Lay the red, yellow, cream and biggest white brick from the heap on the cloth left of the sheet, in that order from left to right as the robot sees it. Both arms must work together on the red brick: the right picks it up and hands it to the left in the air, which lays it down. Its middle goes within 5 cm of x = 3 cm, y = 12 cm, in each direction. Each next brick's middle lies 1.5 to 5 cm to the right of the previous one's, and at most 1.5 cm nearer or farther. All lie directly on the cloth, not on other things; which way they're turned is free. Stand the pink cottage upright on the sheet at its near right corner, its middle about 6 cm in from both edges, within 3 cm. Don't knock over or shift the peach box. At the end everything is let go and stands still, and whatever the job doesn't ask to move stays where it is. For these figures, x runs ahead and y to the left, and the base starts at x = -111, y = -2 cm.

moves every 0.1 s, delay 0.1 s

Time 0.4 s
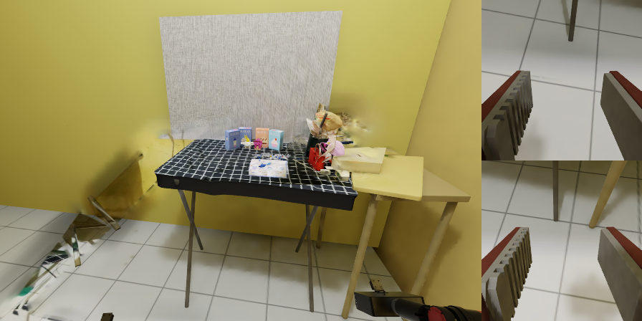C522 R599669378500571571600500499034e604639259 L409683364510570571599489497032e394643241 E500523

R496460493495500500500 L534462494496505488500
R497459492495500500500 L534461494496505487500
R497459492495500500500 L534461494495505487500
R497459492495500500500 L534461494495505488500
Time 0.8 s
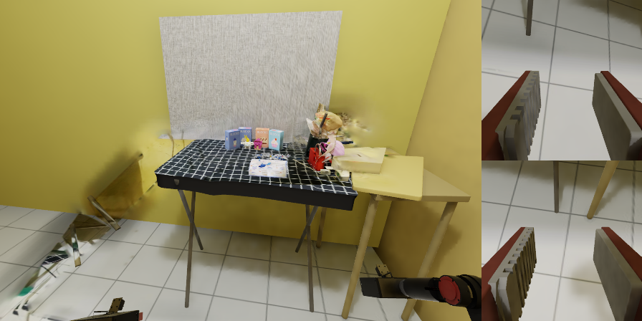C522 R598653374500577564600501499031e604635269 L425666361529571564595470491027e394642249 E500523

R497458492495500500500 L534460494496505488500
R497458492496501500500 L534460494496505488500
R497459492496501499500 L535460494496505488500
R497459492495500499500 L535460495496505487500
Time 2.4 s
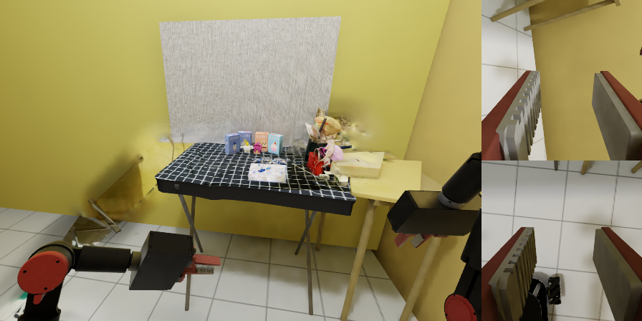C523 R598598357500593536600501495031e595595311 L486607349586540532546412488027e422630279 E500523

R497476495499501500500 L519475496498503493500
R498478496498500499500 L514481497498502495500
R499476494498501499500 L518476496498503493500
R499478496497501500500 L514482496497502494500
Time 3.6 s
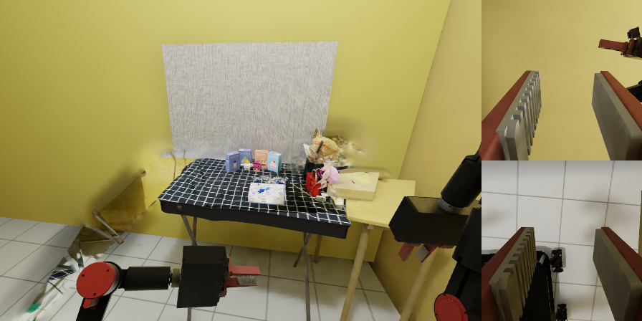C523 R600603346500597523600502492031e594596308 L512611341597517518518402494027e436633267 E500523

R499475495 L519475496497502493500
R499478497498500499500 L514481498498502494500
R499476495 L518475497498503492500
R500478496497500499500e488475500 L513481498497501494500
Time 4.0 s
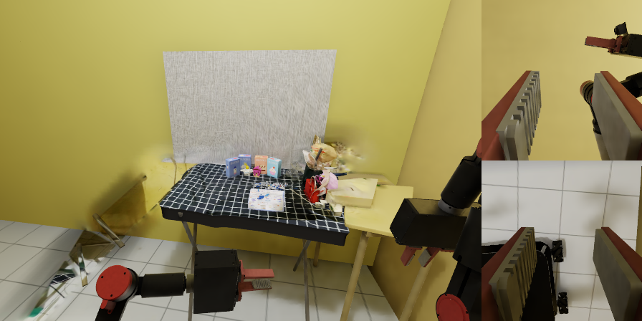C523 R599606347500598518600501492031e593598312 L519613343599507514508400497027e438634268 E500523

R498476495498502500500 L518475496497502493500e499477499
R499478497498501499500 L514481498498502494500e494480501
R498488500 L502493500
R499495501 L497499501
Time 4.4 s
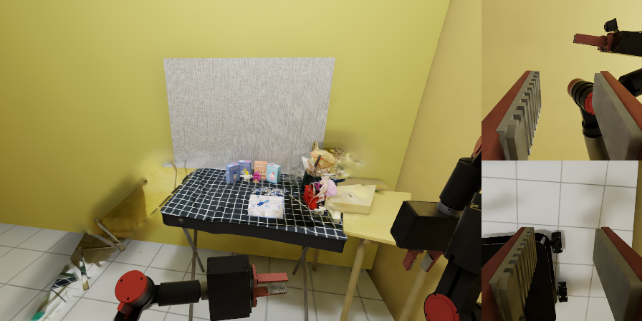C523 R595600350500599513600501491031e585591316 L523607346599500511500400500027e436628272 E500523

R500497501 L498500501
R500497501 L498500501
R499497501
R499497501
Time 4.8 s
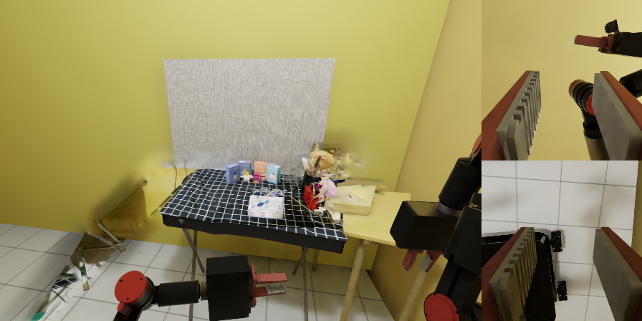C523 R595601350500599513600501491031e585591316 L522608346599500511500400500027e435628272 E500523

R500498500
hold
B505500501
B510500502
B515500502
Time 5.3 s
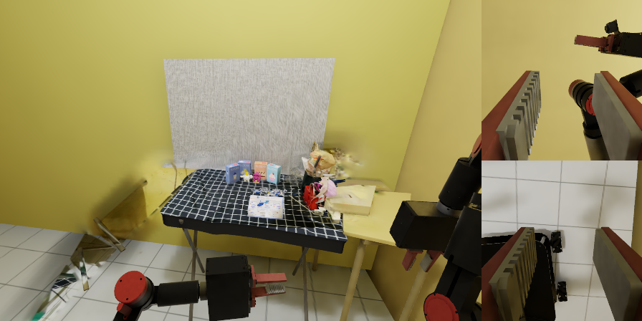C523 R595601350501599513600501491031e585591317 L522608347599500511500400500027e435628272 E500523

B518500503
B519500503
B519500503
B519500503
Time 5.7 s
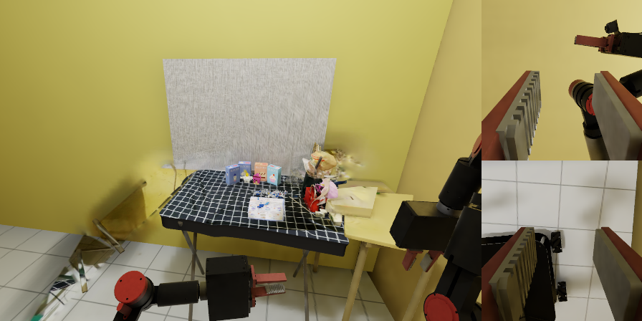C522 R598603345501599514599501490031e587593311 L525611342599500510500400500027e437631268 E500523

B519500503
B518500503
B518500504
B518501504
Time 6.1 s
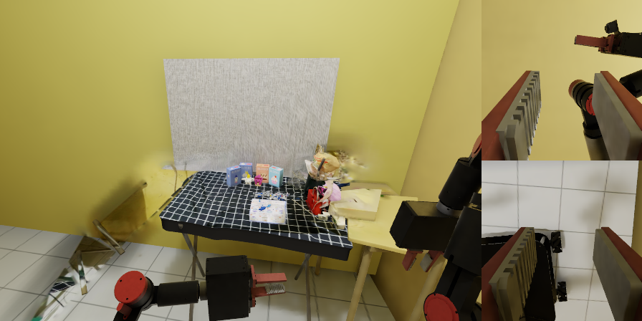C523 R595605350501599514600501491031e585595316 L522612346599500512500400500027e436632271 E500523

B519501503
B519501503
B519501503
B519501503
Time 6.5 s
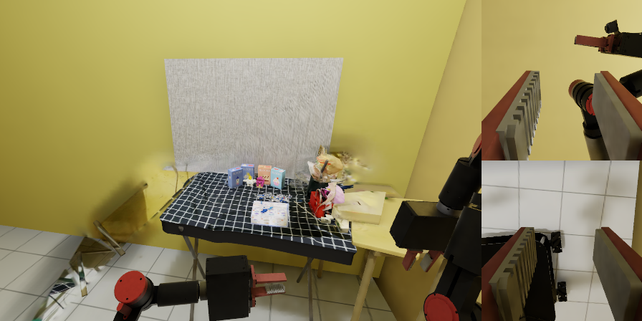C522 R595601348501599514600501490031e584591314 L522609345599500511500400500027e435629271 E500523

B519501503
B519501504
B519501504
B519501503
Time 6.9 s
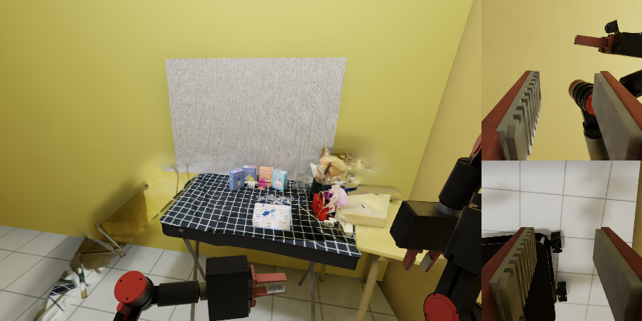C523 R598607346501599514600501491031e588597312 L525614342599500511500400500027e438634267 E500523

B519501503
B519501503
B519501503
B519501503
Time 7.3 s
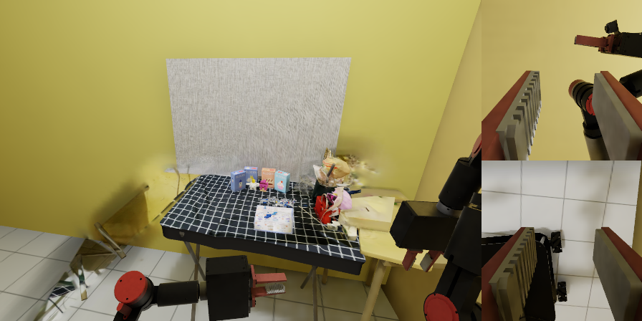C523 R599604347501599514600501491031e588594313 L526612343599500511500400500027e439632269 E500523

B519501504
B518501504
B518501503
B518501503
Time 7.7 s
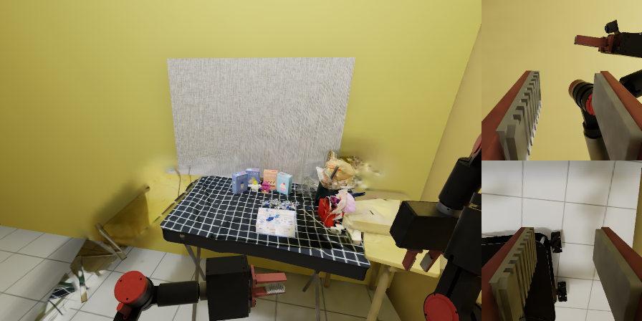C522 R597604344501599514599501489031e586594310 L524612341600500510500400500027e436631267 E500523

B519501503
B519501503
B519501504
B519501504
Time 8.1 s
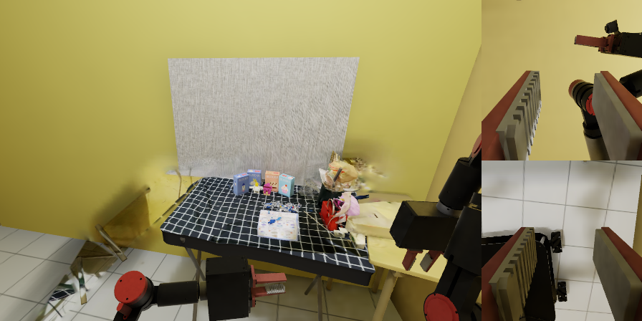C523 R598605347501599514599501490031e587595313 L525613344599500510500400500027e437633270 E500523

B519501504
B519501503
B519501503
B519501503
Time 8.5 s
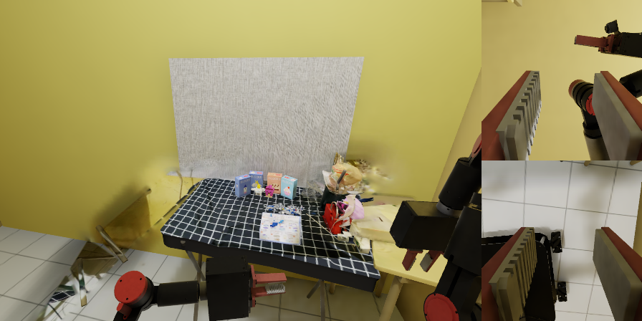C522 R593608342501599514599501490031e582598308 L520615339599500510500400500027e432635265 E500523

B519501503
B519501503
B519501504
B519501504
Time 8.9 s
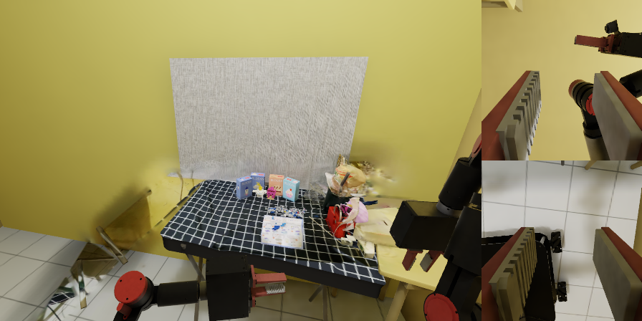C522 R596604345501599514600501490031e585594311 L523612342599500511500400500027e436631267 E500523

B519501503
B519501503
B519501503
B518501503
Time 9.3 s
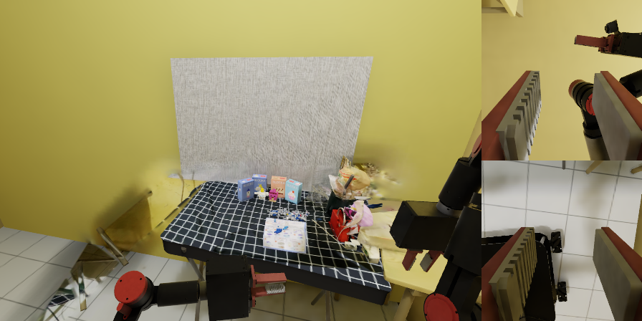C523 R602608347501599514600501491031e591598313 L529616343599500512500400500027e442636268 E500523

B518501503
B518501504
B519501504
B519501504
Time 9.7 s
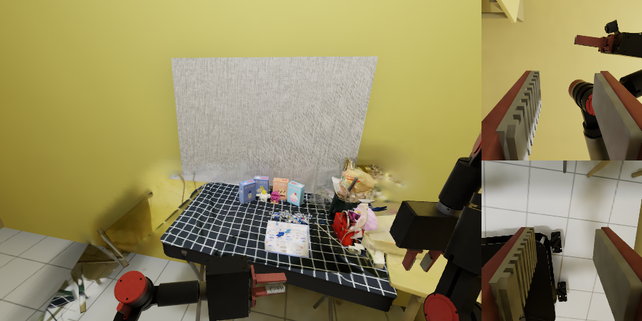C523 R597603348501599514600501491031e586593313 L524611344599500511500400500027e437631269 E500523

B519501503
B519501503
B519501503
B519501503
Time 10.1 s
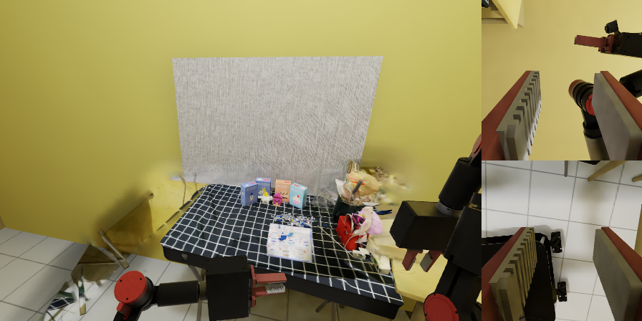C523 R597609343501599514599501489031e586599309 L524616340600500509500400500027e436636267 E500523

B519501503
B519501503
B519501504
B519501504
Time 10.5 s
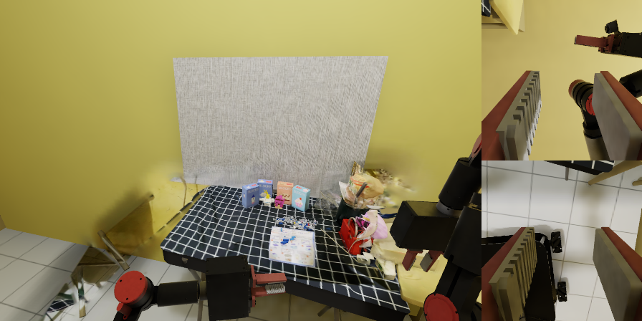C522 R598604344501599514600501491031e587594310 L525612341599500511500400500027e438632266 E500523

B519501504
B519501503
B519501503
B519501503
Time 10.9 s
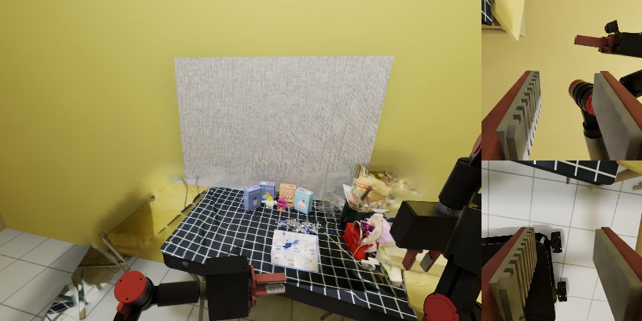C523 R597607347501599514600501490031e587597313 L524614343599500511500400500027e437634269 E500523

B519501503
B519501503
B519501503
B519501504
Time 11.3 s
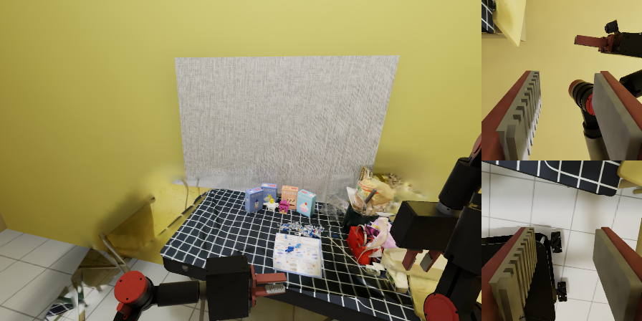C522 R595606345501599514600501491031e584596311 L522613341599500512500400500027e435633266 E500523

B519501504
B518501503
B518501503
B518501503
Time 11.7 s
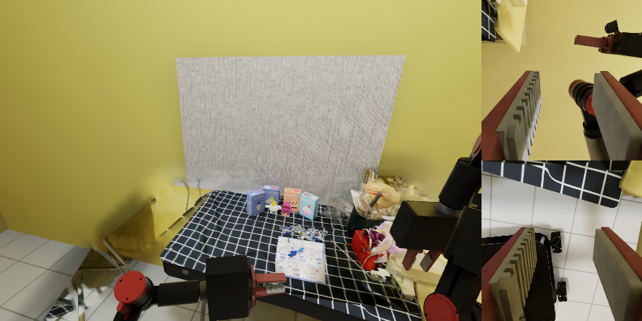C522 R598604347501599514600501491031e587594313 L525612344599500511500400500027e438631269 E500523

B519501503
B519500504
B519500504
B519501503
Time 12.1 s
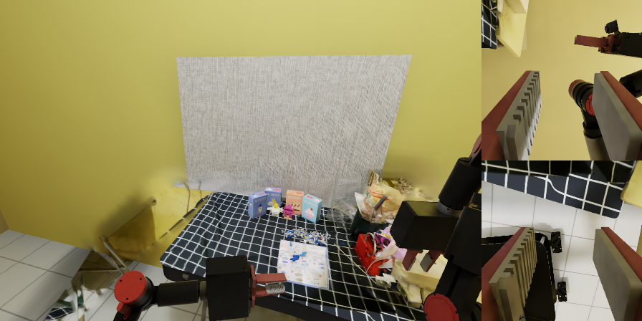C522 R595602347501599514599501490031e584593313 L522610344599500510500400500027e435630270 E500523

B519501503
B519501503
B519501503
B519501504
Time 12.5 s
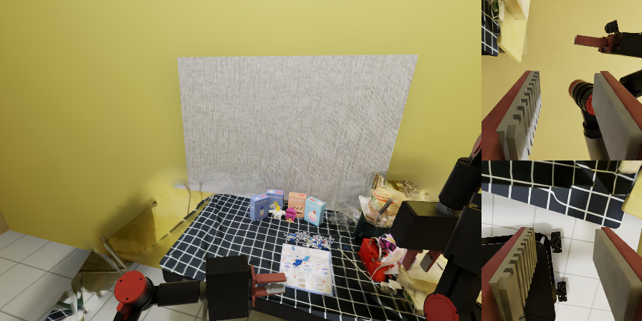C522 R598603346501599514599501489031e587593312 L525611343600500510500400500027e437631270 E500523

B519501504
B519501503
B519501503
B519501503
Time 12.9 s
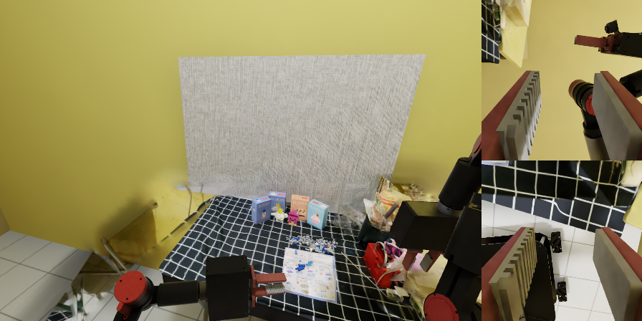C524 R599605349501599514600501491031e588595315 L526613345599500511500400500027e439633270 E500523

B519501503
B519501504
B519501504
B519501504
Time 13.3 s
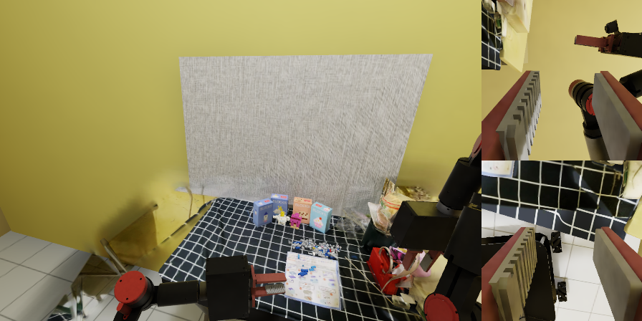C523 R598603346501599514600501490031e587593312 L525611343599500511500400500027e438631268 E500523

B519501503
B519501503
B519501503
B519501503
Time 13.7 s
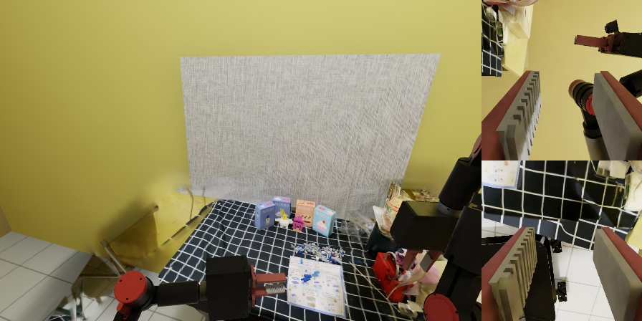C522 R597601343501599514599501490031e586591309 L524608340599500510500400500027e437628266 E500523

B519501503
B519501504
B519501504
B519500504
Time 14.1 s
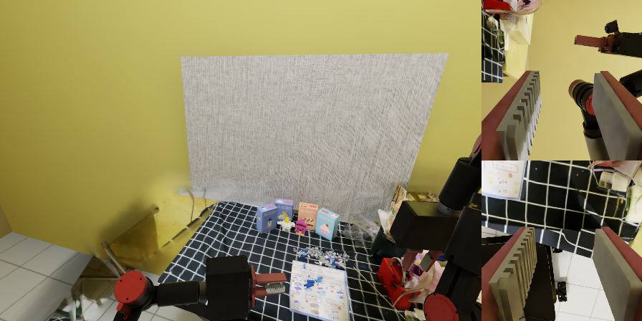C523 R595607347501599514600501490031e584597312 L522614343599500511500400500027e435634269 E500523

B519500503
B519500503
B519501503
B519501503
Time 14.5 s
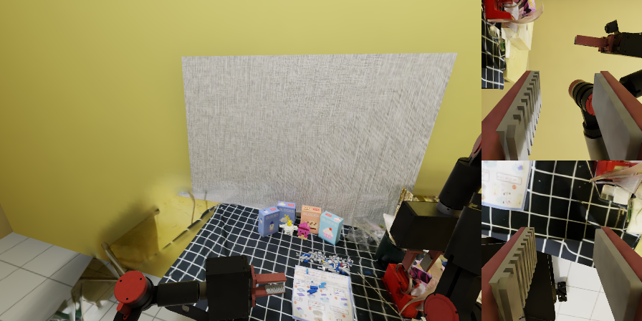C522 R596605348501599514600501491031e586595313 L523613343599500512500400500027e437632268 E500523

B519501503
B518501504
B518501504
B518501503
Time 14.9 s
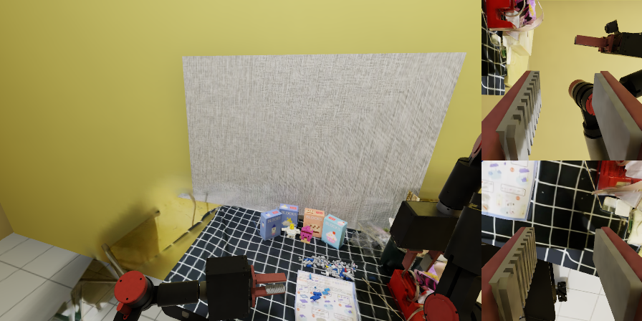C523 R598605346501599514600501491031e588595312 L525612342599500512500400500027e439632266 E500523

B519501503
B519501503
B519501503
B519501504
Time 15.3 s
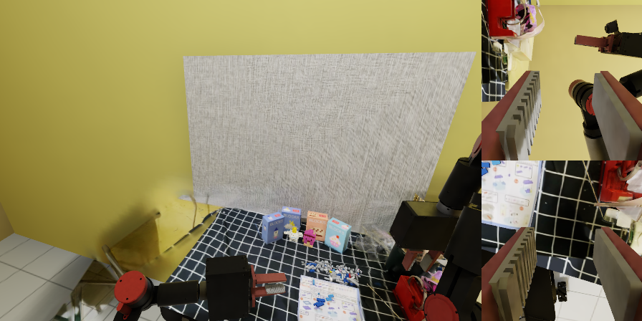C522 R593605347501599514599501490031e582595313 L520613344599500510500400500027e433633270 E500523

B519501504
B519501504
B519501503
B519501503
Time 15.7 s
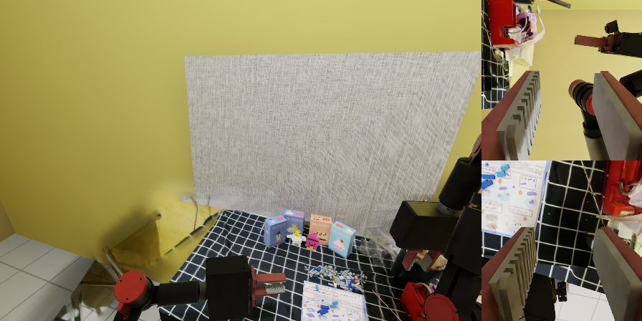C523 R596605344501599514600501490031e585595310 L523613341599500511500400500027e436633266 E500523

B519501503
B519501503
B519501503
B519500504
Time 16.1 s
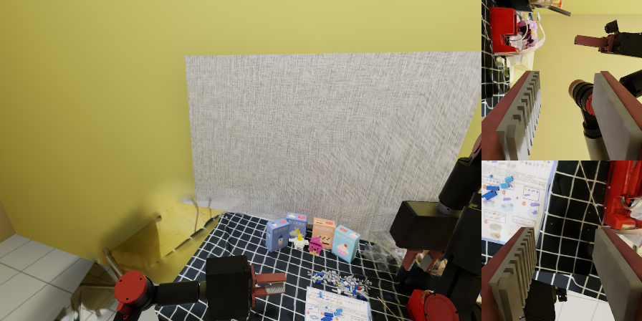C521 R601601343501599514599501490030e590591309 L528609340599500510500400500027e441629266 E500523

B519500504
B519501503
B519501503
B519501503
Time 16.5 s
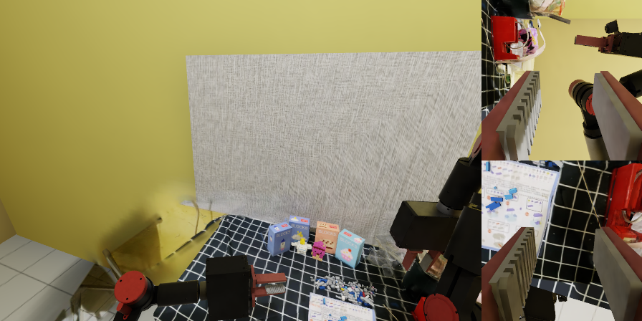C522 R602604347501599514600501491030e591594313 L529611343599500511500400500027e442631268 E500523

B519501504
B519501503
B519501503
B519501503
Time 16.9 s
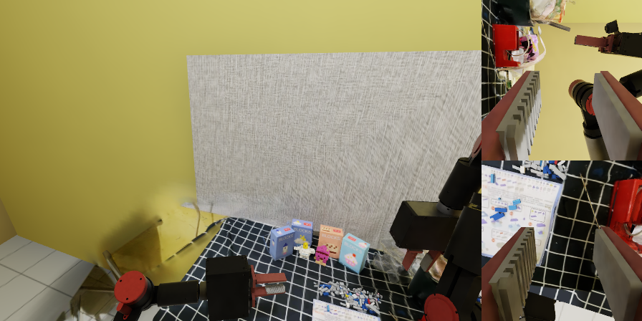C523 R598604345501599514600501490030e588594311 L525612342599500511500400500027e438632267 E500523

B519501504
B519501504
B519501503
B519500503
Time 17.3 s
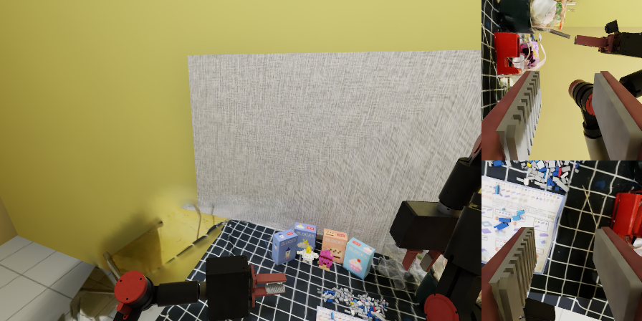C522 R598603350501599514600501491030e588593316 L525611346599500511500400500027e439631272 E500523

B519500503
B519500504
B519501504
B519501504
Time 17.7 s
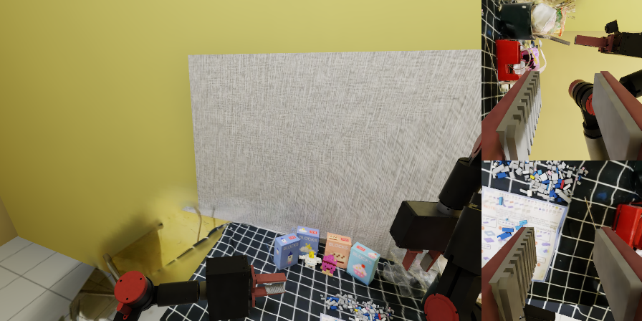C522 R598603347501599514599501490030e587593313 L525611344599500510500400500027e437631270 E500523

B519501503
B519501503
B519501503
B519501503
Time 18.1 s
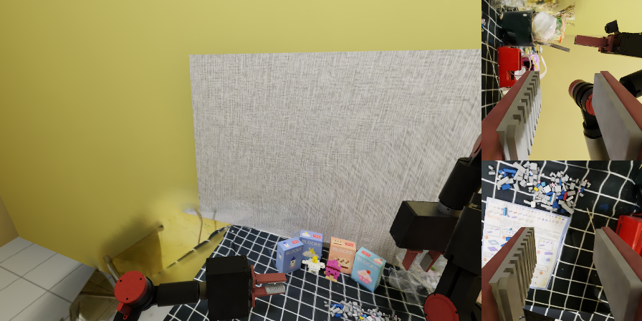C522 R596609345501599514600501490030e586599310 L523617341599500511500400500027e436637267 E500523

B514501502
B509501502
hold
hold
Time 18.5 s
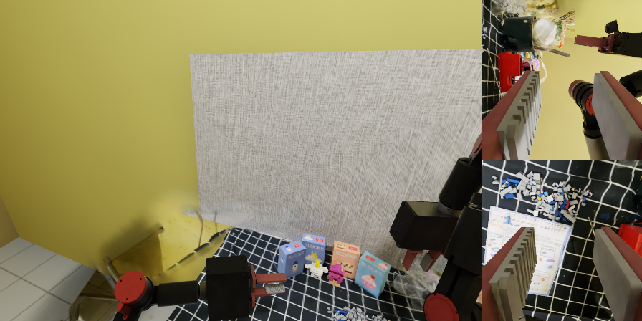C523 R597606346501599514600501491030e587596312 L524613342599500511500400500027e438633267 E500523

hold
hold
R501510502499501501500e499506497
R504538507496505501500e494523488
R506571508494509501500e488541476
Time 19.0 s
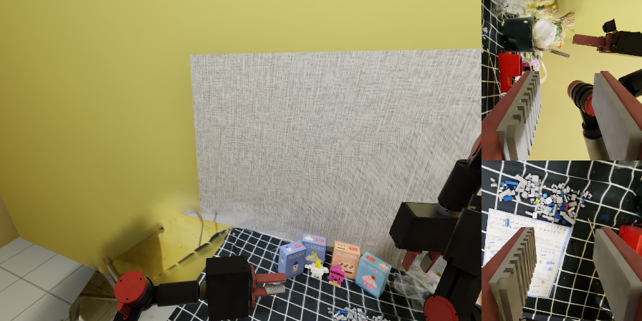C523 R598610347501599513599500488030e586599310 L524613342599500511500400500027e438633267 E500523

R505593503493511501500e485550465
R502599495492512501500e486548460
R499588488493510502500e488539463
R498556488496507502500e492523474
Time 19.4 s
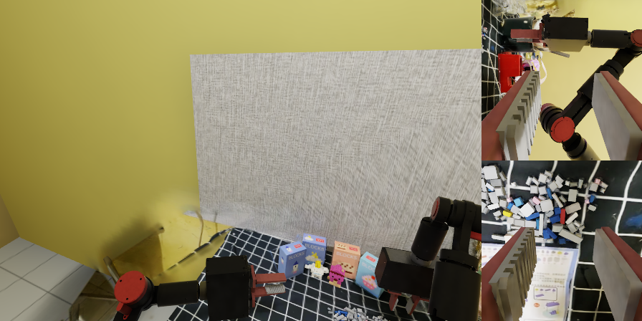C523 R600648347501600502596500471030e581616297 L524613342599500511500400500027e438633267 E500523

R499521494498503501500e496509490
R500503499
hold
hold
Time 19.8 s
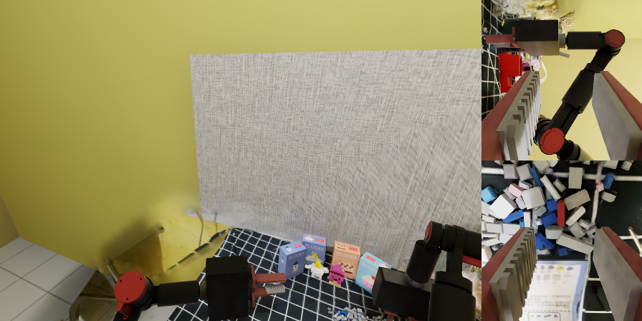C523 R600658344499600499594500467030e579621292 L524613342599500511500400500027e438633267 E500523

hold
R499502500496500501481
R499504500491500503481
R500503500489500503490
R500501500494500502500
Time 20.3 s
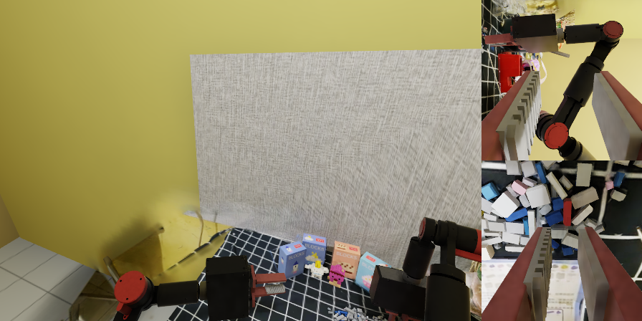C523 R599659345497599490595500468013e581619295 L524613342599500511500400500027e438633267 E500523

R500501500494500502500
R500503500490500503500
R500502501489501504500
R500501501494501502500
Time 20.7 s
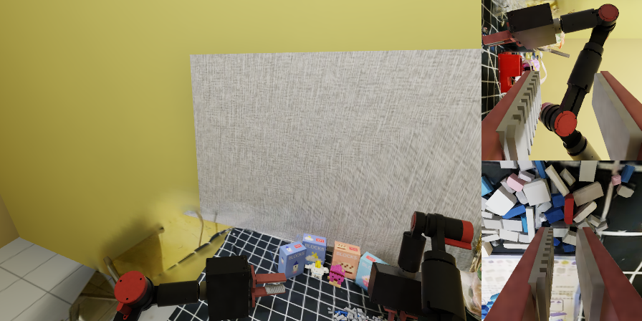C523 R599660345493598480595500468012e584614299 L524613342599500511500400500027e438633267 E500523

R501501501496500501500
R500503500495500502500
R500503500494500502500
R500502500495500502500
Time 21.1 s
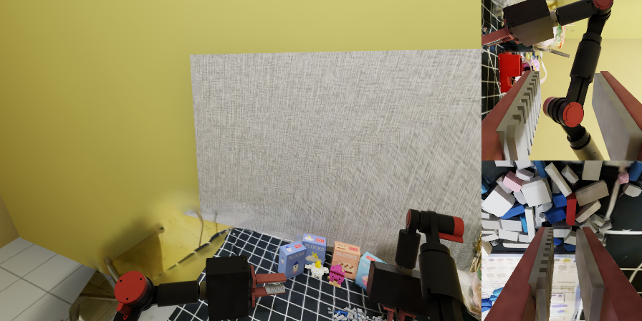C523 R598661344490595470595500468012e587610303 L524613342599500511500400500027e438633267 E500523

R501502500
R501503500
R500504500
R500504500
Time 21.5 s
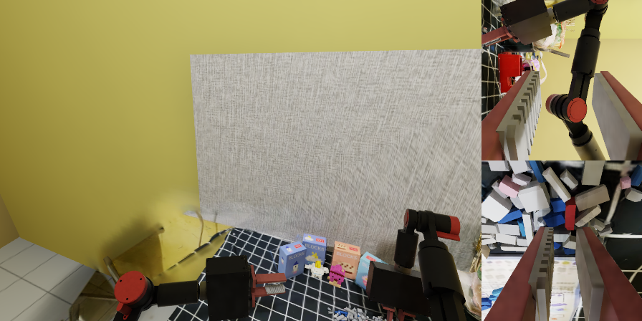C523 R599662345488594467595500468012e589608305 L524613342599500511500400500027e438633267 E500523

R500502500
R500502500
R500503500
R500503500
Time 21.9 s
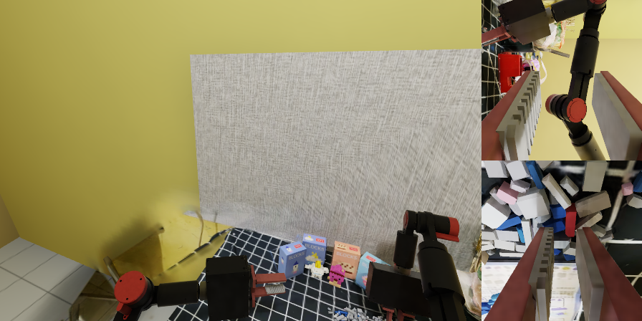C523 R599663345488594467595500468012e589608305 L524613342599500511500400500027e438633267 E500523

R500503500
R500504500
R500504500e506502499
R500503500e506502499
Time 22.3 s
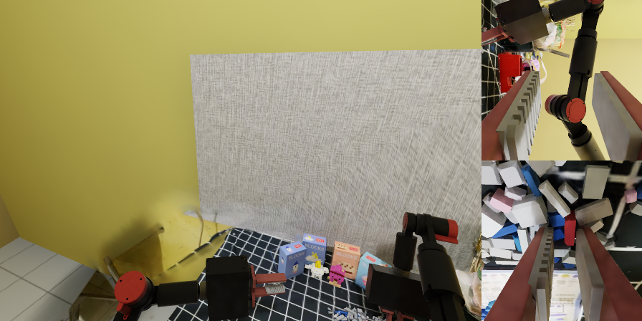C523 R599665345488594467595500467012e589609304 L524613342599500511500400500027e438633267 E500523

R500500500
R500500500
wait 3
R500499500
R500499500500500500488
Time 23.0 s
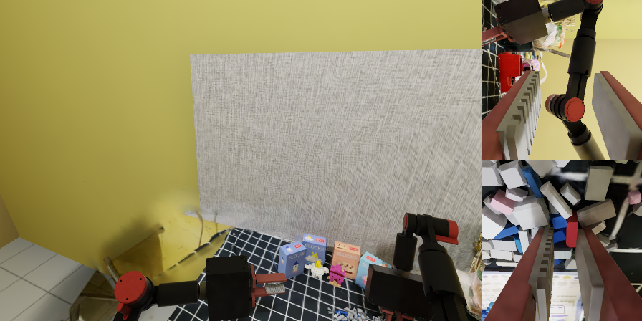C523 R599665345488593467594501467012e591609304 L524613342599500511500400500027e438633267 E500523

R500500500500500500488
hold
hold
hold
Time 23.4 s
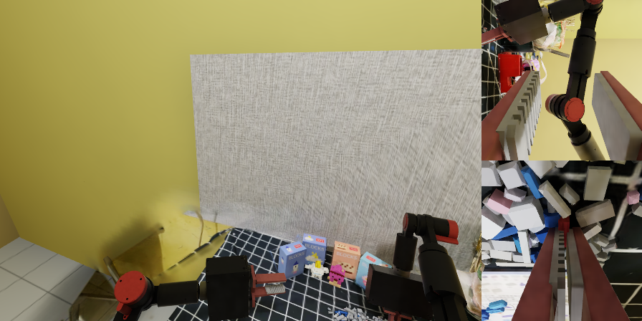C523 R599665345488594467594500467002e591609304 L524613342599500511500400500027e438633267 E500523

hold
R500495500
R500491500
R500471500
R500452500
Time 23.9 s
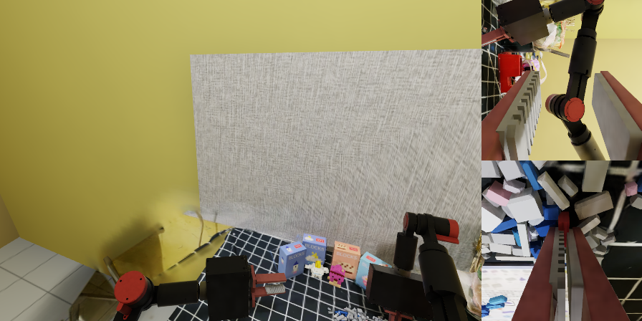C523 R599662344488593466594501467002e591609304 L524613342599500511500400500027e438633267 E500523

R500469501
R500493501
hold
hold
